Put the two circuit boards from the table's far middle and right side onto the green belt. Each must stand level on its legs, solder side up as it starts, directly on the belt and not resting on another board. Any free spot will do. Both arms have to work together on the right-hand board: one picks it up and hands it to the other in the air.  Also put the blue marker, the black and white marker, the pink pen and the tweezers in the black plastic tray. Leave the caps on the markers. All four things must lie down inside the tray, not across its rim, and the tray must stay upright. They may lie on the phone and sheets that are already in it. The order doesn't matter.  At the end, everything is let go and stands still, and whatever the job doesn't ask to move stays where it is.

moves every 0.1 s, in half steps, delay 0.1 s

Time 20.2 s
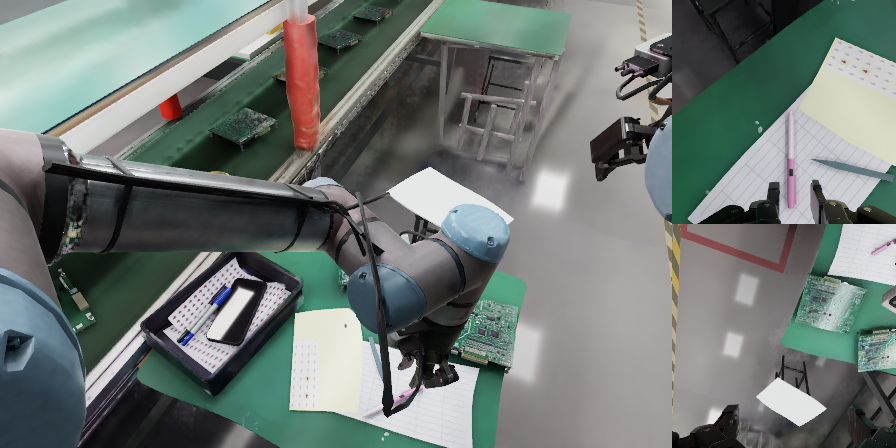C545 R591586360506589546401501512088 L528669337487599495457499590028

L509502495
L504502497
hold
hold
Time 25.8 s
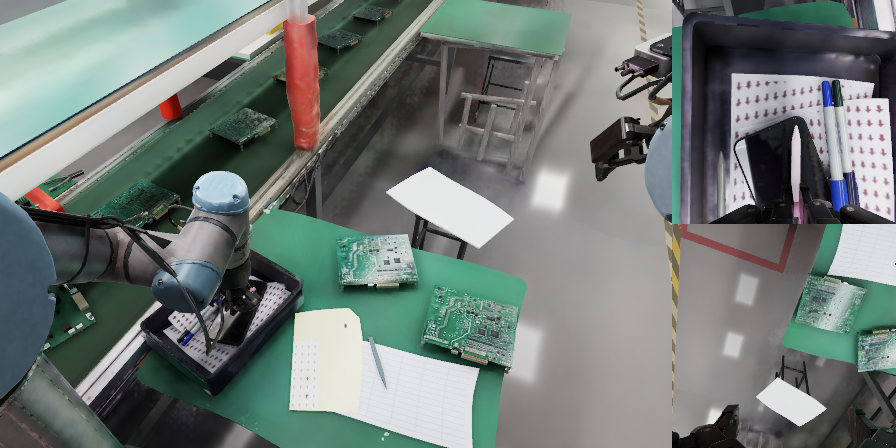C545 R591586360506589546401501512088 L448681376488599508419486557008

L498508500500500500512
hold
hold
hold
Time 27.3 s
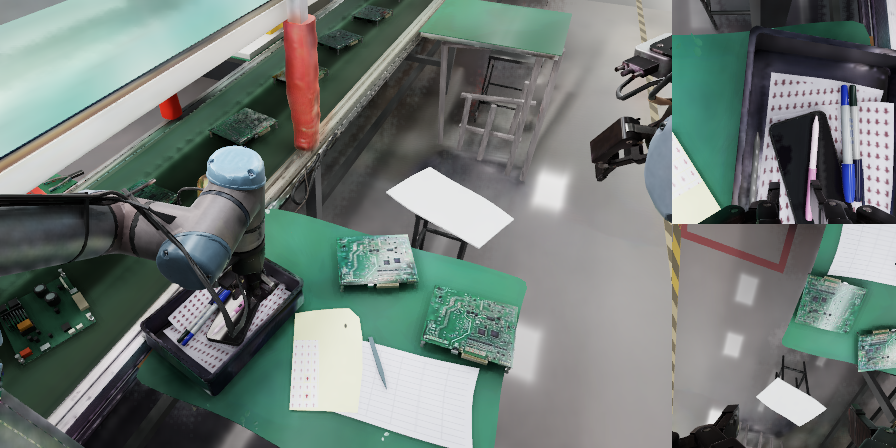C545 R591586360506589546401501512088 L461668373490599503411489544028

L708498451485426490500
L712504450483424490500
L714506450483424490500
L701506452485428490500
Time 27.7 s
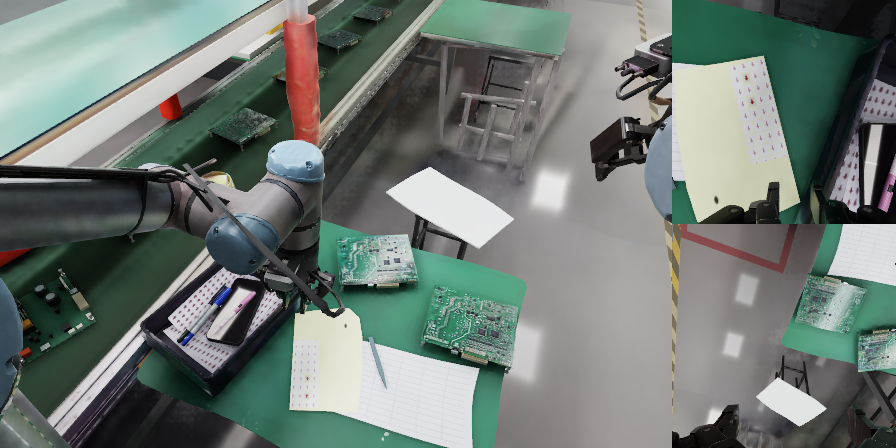C545 R591586360506589546401501512088 L482668368494600496402495519028

L689506455485432492500
L658506463489444493500
L631504468491454495500
L593504477492468497500
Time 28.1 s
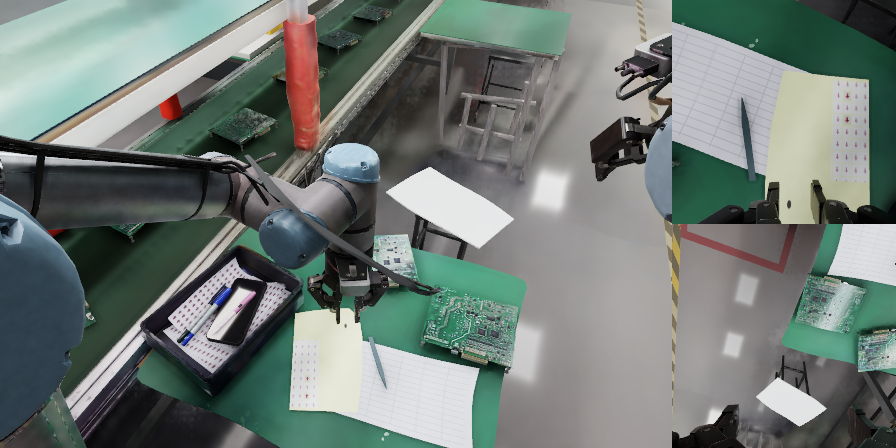C545 R591586360506589546401501512088 L507669363501599488401499488028

L564502484494478497500
L544500489496486498500
L529500494498490498500
L519500496498494500500
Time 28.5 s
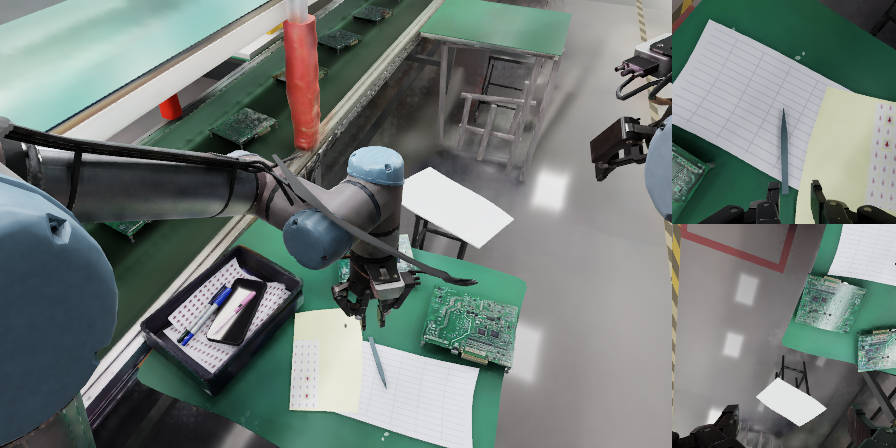C545 R591586360506589546401501512088 L514670361503599486402500480028

L512500497
L508498499
L504498499
hold
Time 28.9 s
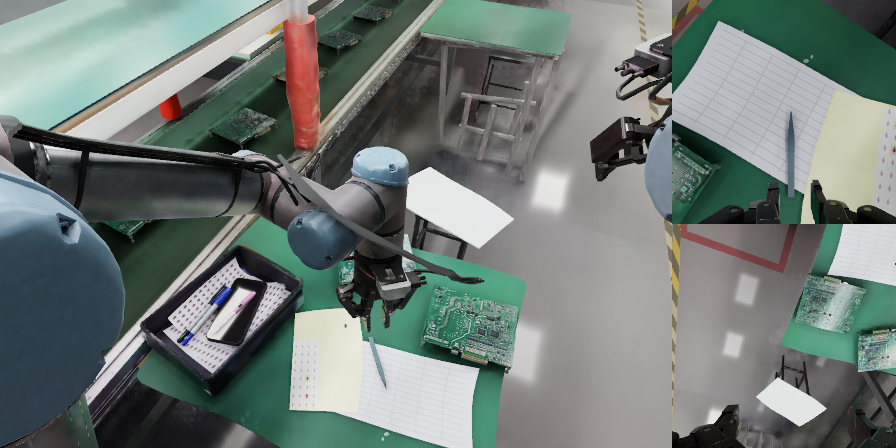C545 R591586360506589546401501512088 L516670361503599486402500478028

hold
hold
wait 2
L501512492504500500494
L504522484508500501494
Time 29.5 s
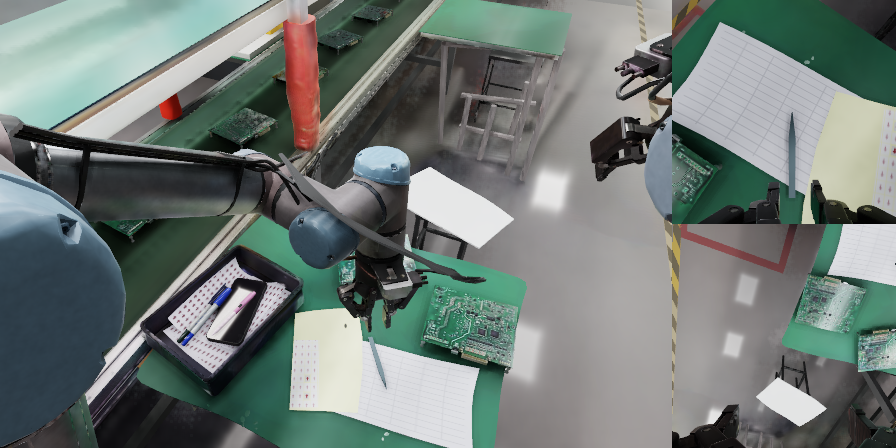C545 R591586360506589546401501512088 L516669360503599486403500478028

L506546468516500502494
L508564455524500505490
L508576453524500505500
L508582455524500505500
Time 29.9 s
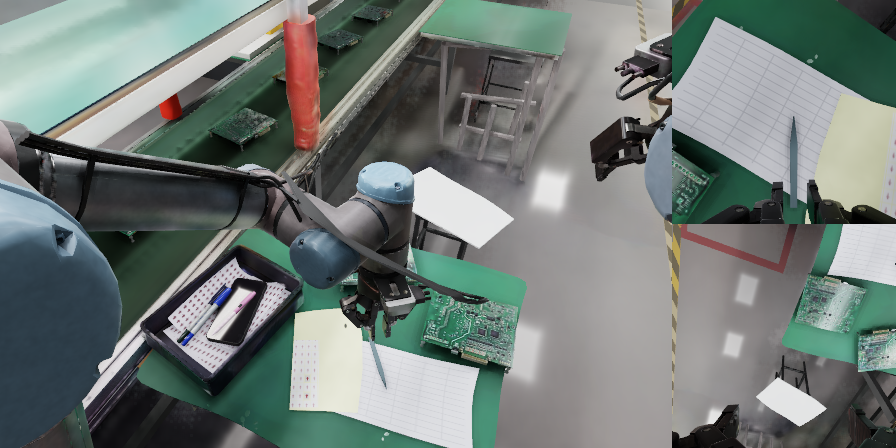C545 R591586360506589546401501512088 L517674357502600491403500478022

L504574466516500504500
L501566478510500503500
L499552488
L499542494
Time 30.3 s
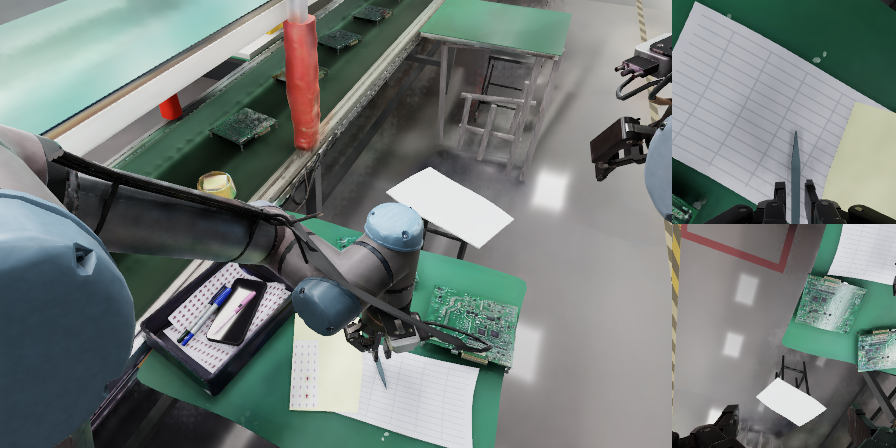C545 R591586360506589546401501512088 L518683353500600499403500478018

L498532498
L498524500
L498518500
L498512500
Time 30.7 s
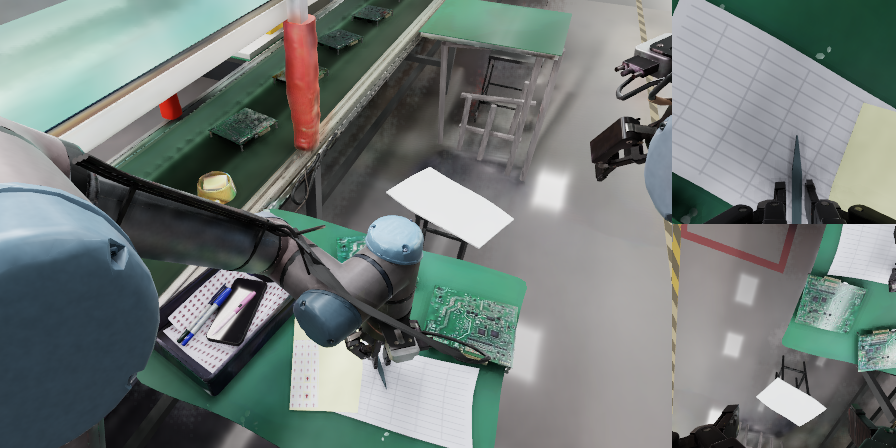C545 R591586360506589546401501512088 L518687352500600499403500478018

L498508500502500500482
L498506500502500500482
L498504500500500500482
hold
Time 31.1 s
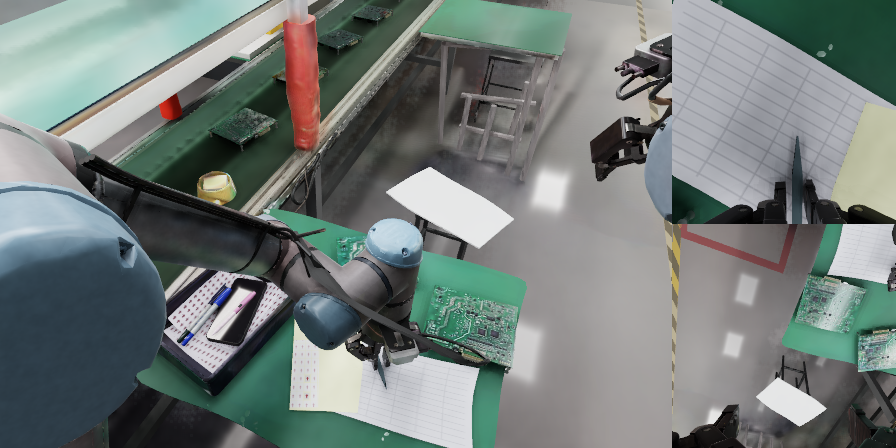C545 R591586360506589546401501512088 L518688352500600500403500478013

L498502500500500500492
L498502500500500500492
L498486500500500500492
L498472500
L498442500
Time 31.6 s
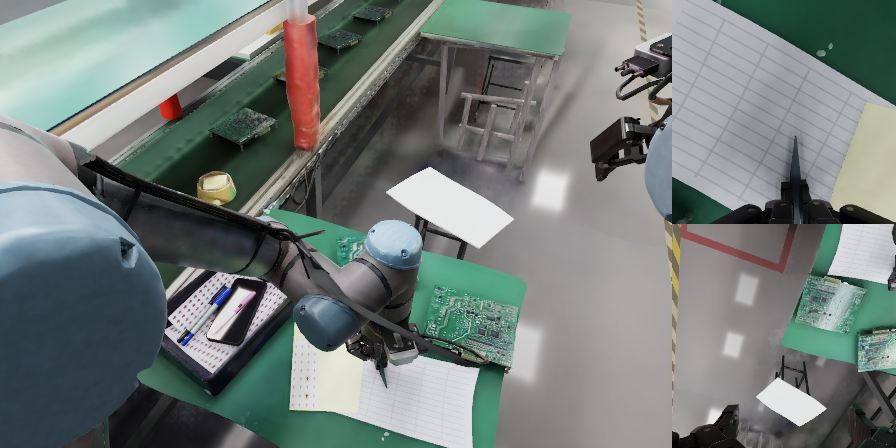C545 R591586360506589546401501512088 L518688352500600500402500478008

L502414502
L474394511500510500492
L443382517500522500492
L398402530502538502492
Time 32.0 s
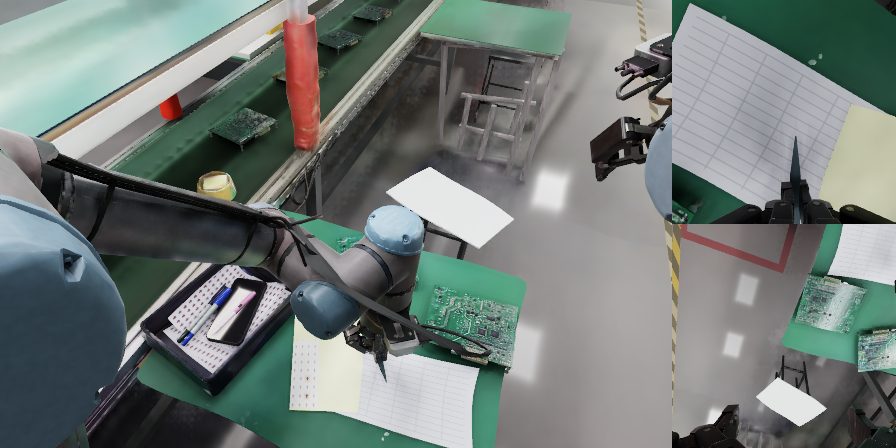C545 R591586360506589546401501512088 L517680352500600499402499479008

L362424537502550502492
L333448544501560504492
L319462546501566504492
L311470549501570504492
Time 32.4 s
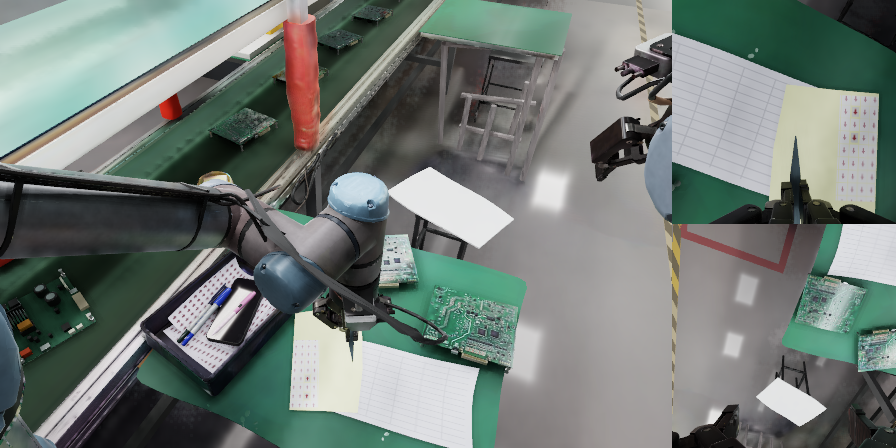C545 R591586360506589546401501512088 L502670357499600500400499498008

L307474549501572504492
L305476548501572504492
L305476548501572504492
L313490547501568504492
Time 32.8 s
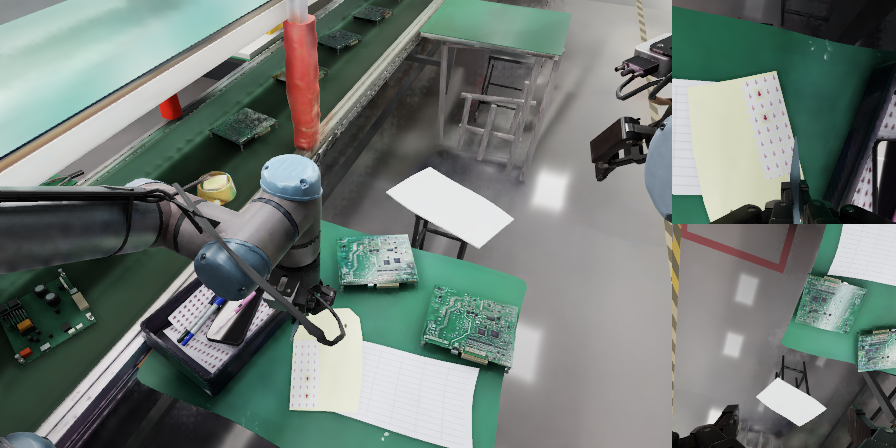C545 R591586360506589546401501512088 L479667363497600501404497527008

L321504544501566504492
L361540535501550504492
L400572526502536502492
L438584516502522502492
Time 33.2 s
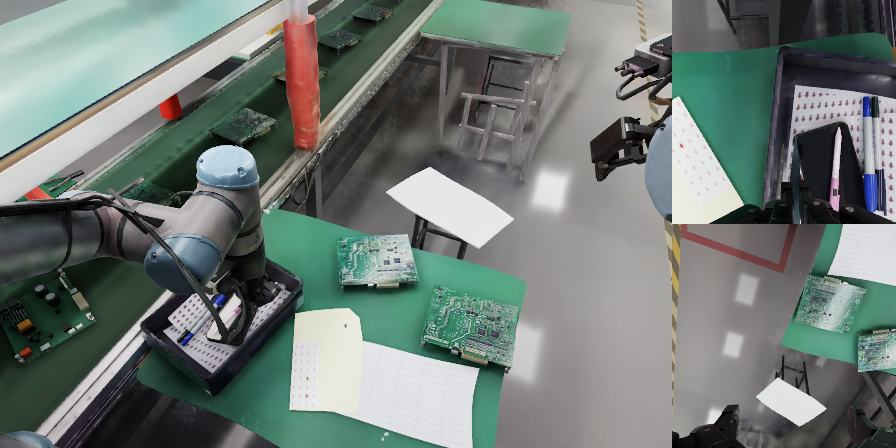C545 R591586360506589546401501512088 L458668368496600502414495551008

L465588510500512500492
L481576506
L492562503
L496542501500500500514
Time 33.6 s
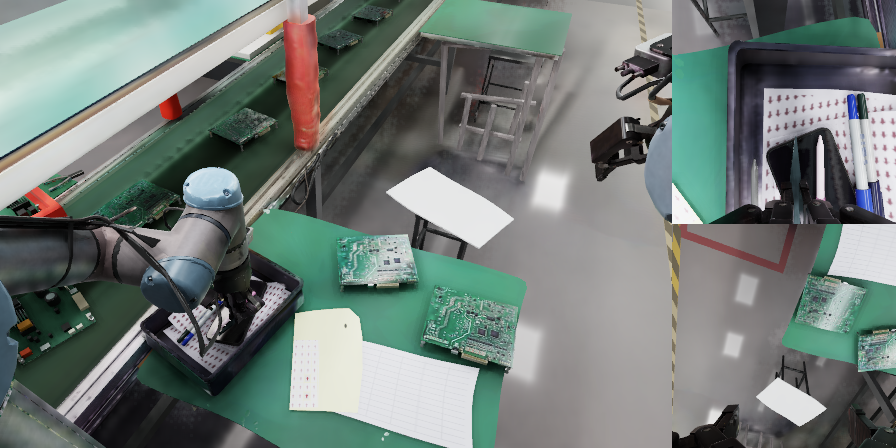C545 R591586360506589546401501512088 L452678370495600503418495557008

L500526502500500500512
L500514502500500500512
L500506502500500500512
hold
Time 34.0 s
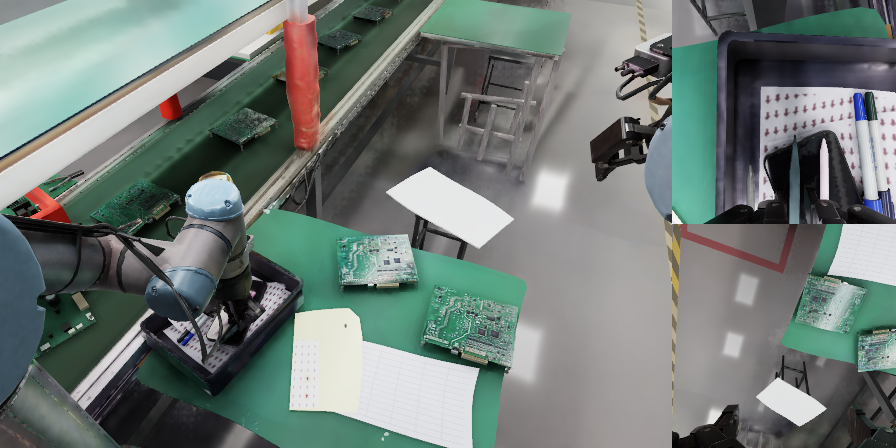C545 R591586360506589546401501512088 L452682370496600503418495557020

hold
hold
hold
R493508505502502502460 L502482502
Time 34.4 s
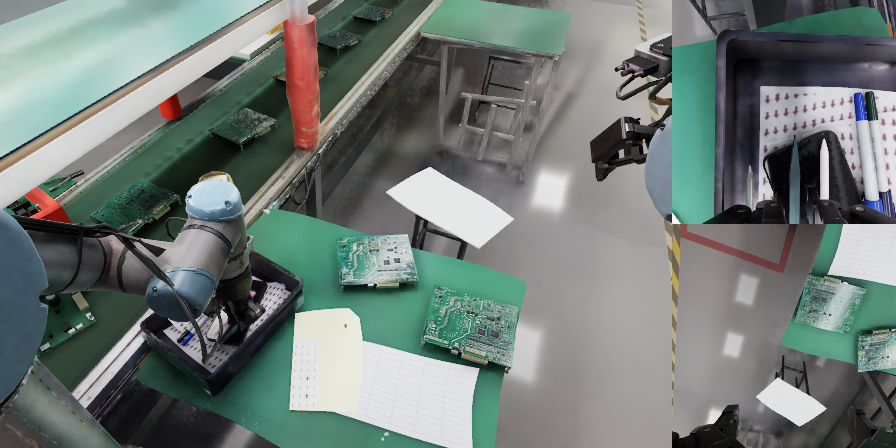C545 R591586360506589546401501512088 L452683370496600502418495557020

R487518508503506506460 L502466500
R469540520504512513460 L502432500
R454558529508518519490 L502402500
R432588542512528530460 L502364500506496497500
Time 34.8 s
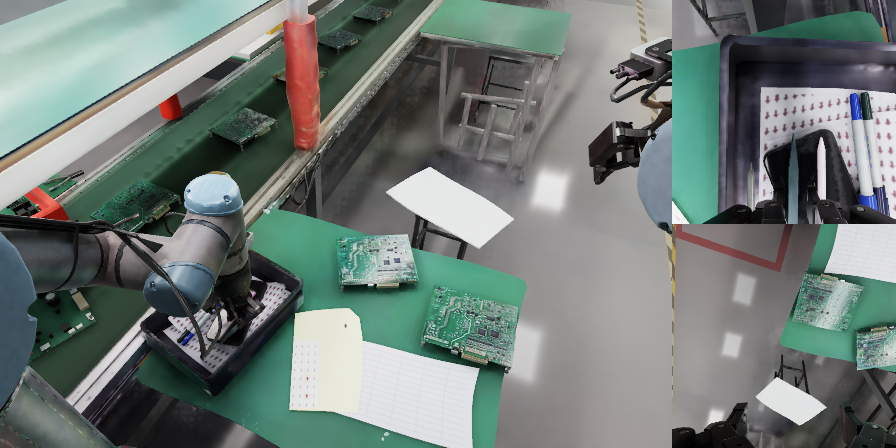C545 R589589361505588547401499514068 L452679370496600502418495557020

R415610554515536538467 L500332500511492493500
R399632564519542545481 L498308500520488488500
R389646569520548551480 L496294500524484483500
R380654572522550553490 L494286499528482481500
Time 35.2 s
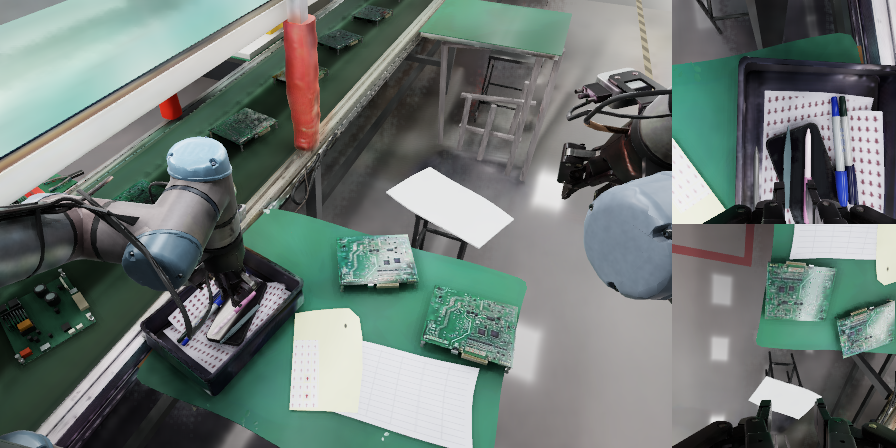C545 R580601367500586552405483527034 L452661370498600506417495555020

R378660572521552555500 L494282499531482480500
R377664567521552555500 L494280499531480480500
R375666563521552555500 L492278499531480478500
R374666557521552557500 L492280499531480478500
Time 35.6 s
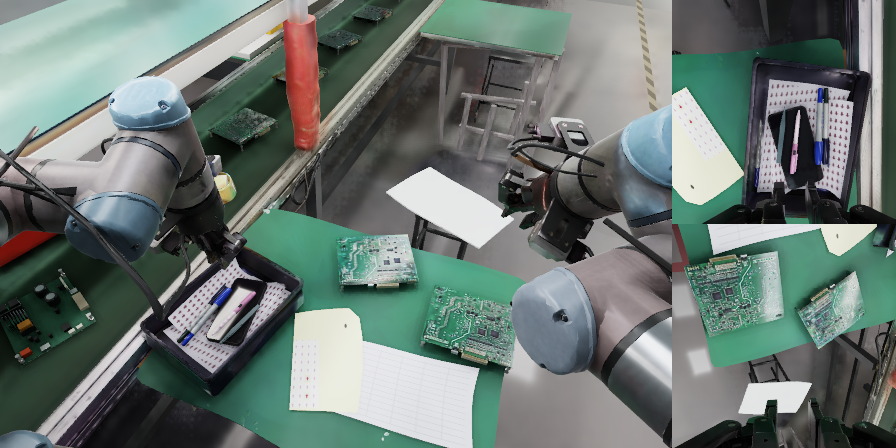C545 R564622377493579561422458545028 L451632371506598520412495547020

R375666553521552557500 L492282497531480478500
R373668547523554557500 L494298497528482481500
R374668541523554557500 L494316497526484483500
R375668535523554557500 L496352498520486486500
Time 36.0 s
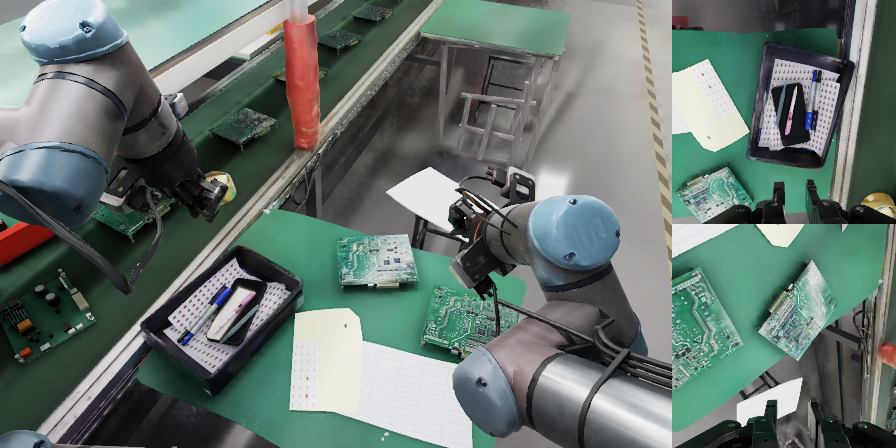C545 R550640384490572569442439554028 L450609371511594531408498540020

R377666531523554559500 L496384498515490490500
R386654526521550555500 L498418498511492491500
R394644523520548551500 L498444498509496495500
R413620518517540542500 L500462498506496497500
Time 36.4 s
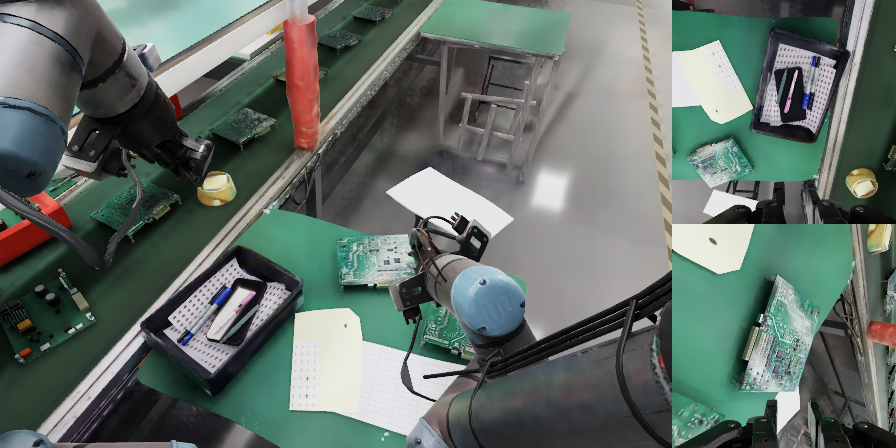C545 R533662389491561579475422558028 L449593371514591539406500535020

R430600514514532534500 L500472498
R448570510511522526500 L500482498
R465548508508514517500 L500488498
R479528504505508511500 L500492498
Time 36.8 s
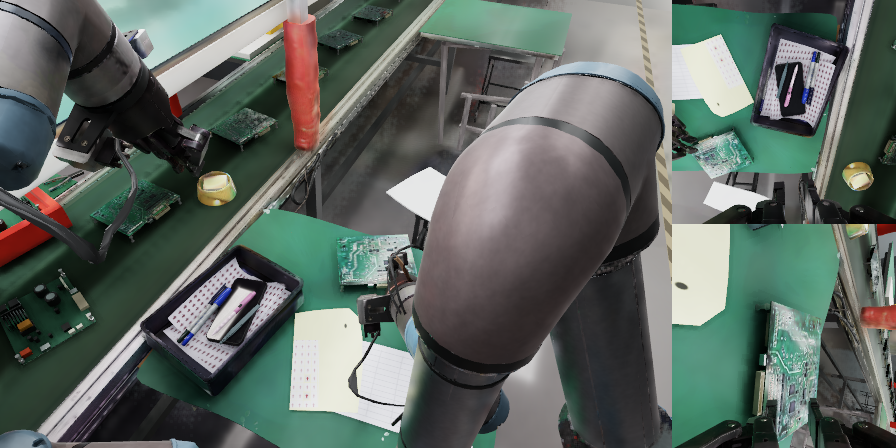C545 R526672391493556582491417556028 L449591371515590541406500534020

R488516503503504506500 L500496498
R494508501
R496504501
hold
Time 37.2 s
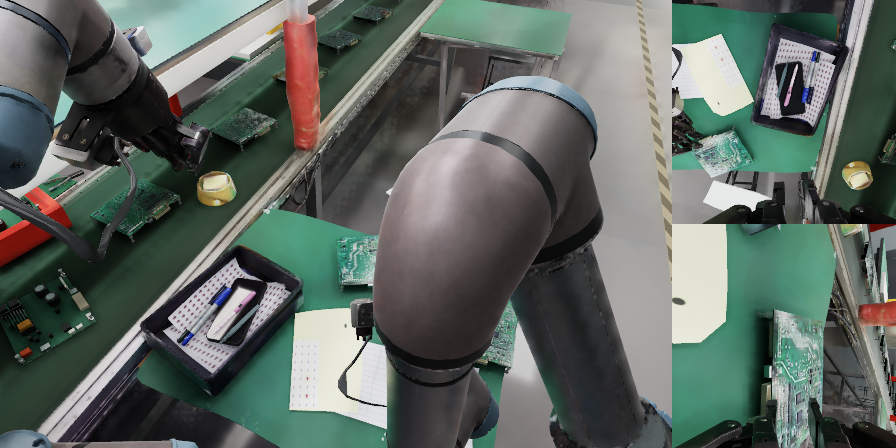C545 R524675391494555584496416554028 L449590371515590541406500534020

hold
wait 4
R500514502
R501528506500502500500
R501544510
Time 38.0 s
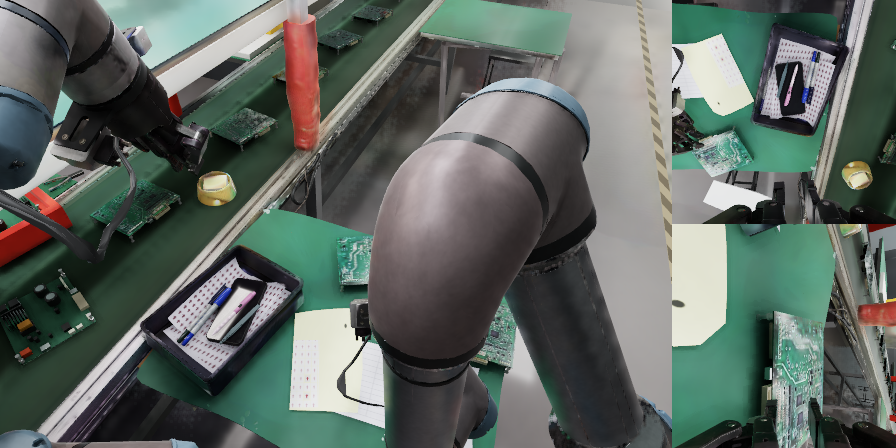C545 R523676391493554584496416554028 L449590371515590541406500534020

R502554514500504500500
R502550518
R501544522
R501530526
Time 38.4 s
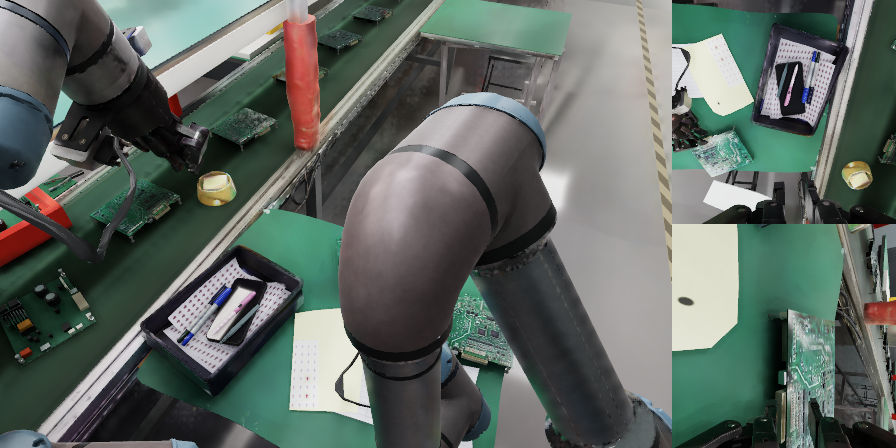C545 R523682393495554584497416554028 L449590371515590541406500534020

R500520530
R500512530
R500506530
R501504522498500498472
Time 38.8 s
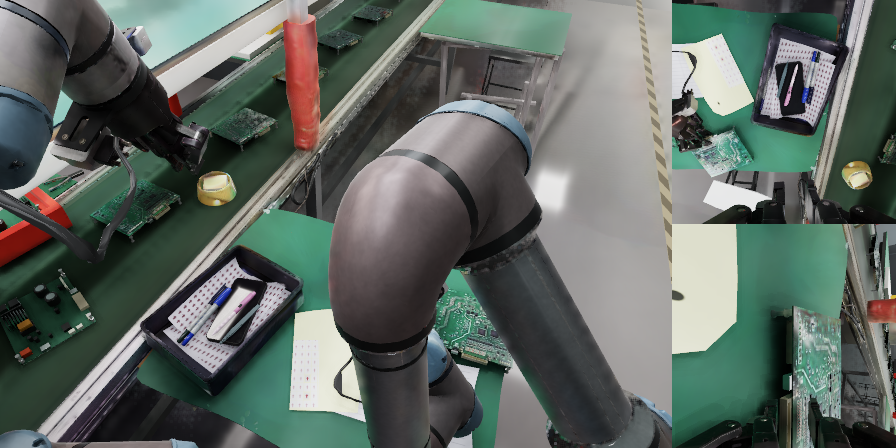C545 R523684396495554584497416554028 L449590371515590541406500534020

R502504514498500498472
R503502508498500498472
R501500504
R502500502500500500478
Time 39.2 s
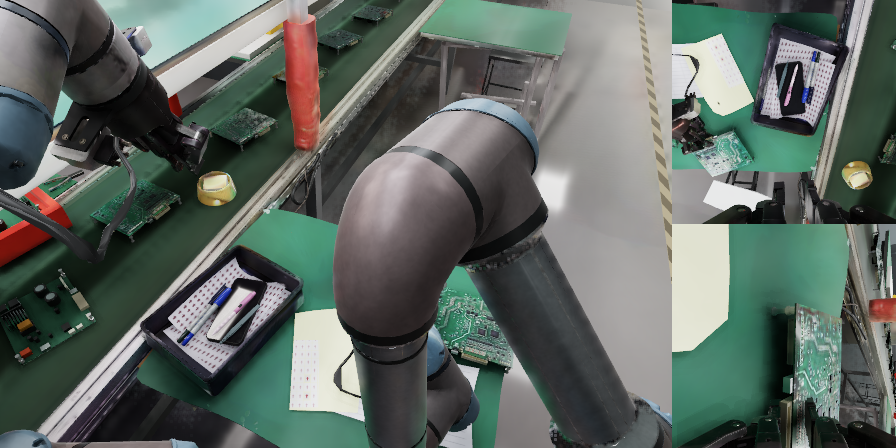C545 R523684398495555584497416555023 L449590371515590541406500534020

R502500502500500500478
R502500502500500500478
R501486508502500500490
R500474516506500501490
R499450528510500501490
R497430540516500502490
